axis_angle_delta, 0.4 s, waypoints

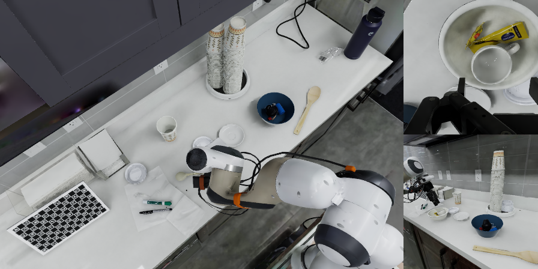R 523 43 109, 12 -36 -92, 70 69 -18, 77. Camera 202 323 1241, 36 -25 -90, -63 -77 -5

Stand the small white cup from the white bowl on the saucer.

position: 0.9 -2.0 -6.4; rotation: 0.34 0.89 0.32 1.6; gripper: 7.7
